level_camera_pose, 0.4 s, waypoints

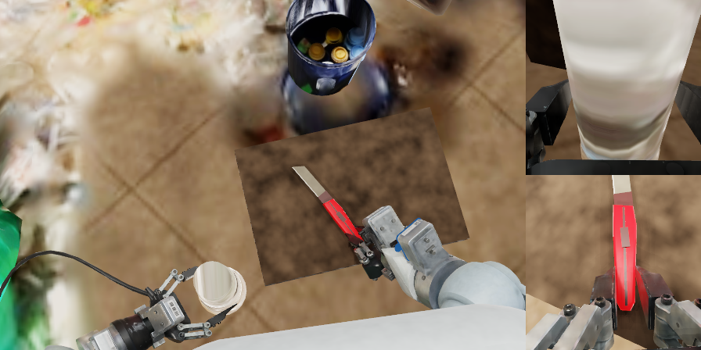R 145 1045 157, -39 83 41, 79 7 61, 18. L -69 1117 78, 80 34 49, 52 1 -86, 75. Camera 1202, 0 97 23, 100 0 0
R536761289461583541579507561018 L483779270580534549552501414075

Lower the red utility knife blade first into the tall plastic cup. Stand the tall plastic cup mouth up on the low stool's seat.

R536743292460584537573504568000 L484757269581535548548509413034
